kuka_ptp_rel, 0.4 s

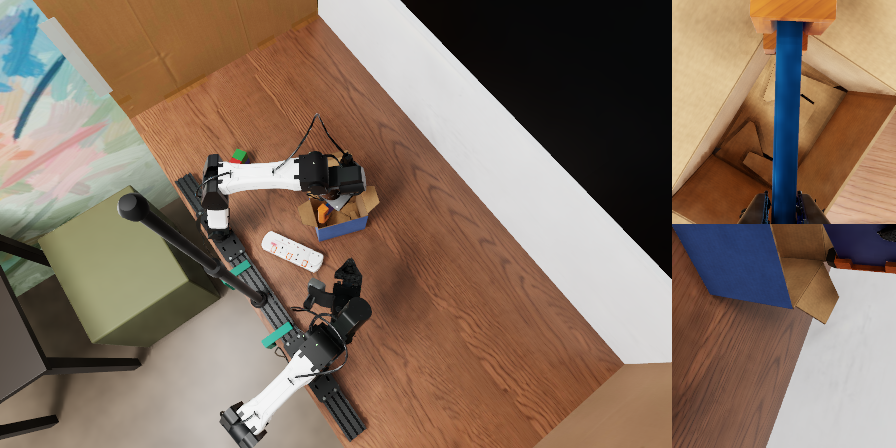R joints 8 38 41 -38 -33 -111, 218 -129 249, 61 62 -49, 34 36 87, 94. L joints -33 102 104 -78 -12 -43, 335 74 237, 32 6 -95, 19 -98 1, 7. Camera 56 -272 1349, 19 24 -95, 81 -59 1

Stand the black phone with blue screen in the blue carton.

R: GRIP(94.9)
L: PTP_REL {A1 -0.11, A2 -0.71, A3 -4.10, A4 3.38, A5 -0.06, A6 -0.09}
L: GRIP(0.0)
